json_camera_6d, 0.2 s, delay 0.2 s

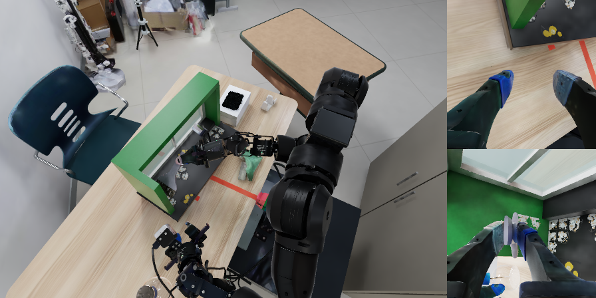R -144 40 787, -94 28 18, 20 2 98, 10. L -123 246 744, -27 -27 92, 70 -72 -1, 40. Camera 902, 0 -50 -87
{"right": {"position": [-0.144, 0.040, 0.787], "rotation": [-0.269, -0.960, 0.075, 0.198, 0.021, 0.980], "gripper": 0.010}, "left": {"position": [-0.123, 0.246, 0.744], "rotation": [-0.667, -0.641, -0.380, 0.696, -0.718, -0.008], "gripper": 0.040}}

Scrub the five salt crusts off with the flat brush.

{"right": {"position": [-0.154, 0.039, 0.783], "rotation": [-0.271, -0.960, 0.065, 0.196, 0.011, 0.981], "gripper": 0.000}, "left": {"position": [-0.123, 0.246, 0.744], "rotation": [-0.667, -0.641, -0.380, 0.695, -0.719, -0.007], "gripper": 0.040}}
